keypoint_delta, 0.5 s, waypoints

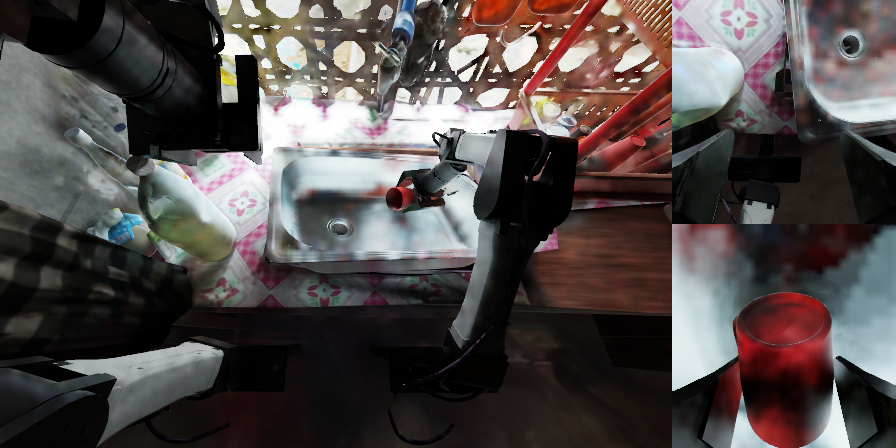R 211 632 388, -31 95 5, 26 14 -95, 72. L -151 248 223, -1 88 48, 100 0 3, 87. Camera 558, 0 90 43, 100 -1 0

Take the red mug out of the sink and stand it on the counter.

R512294415615499533623501560 L500500500
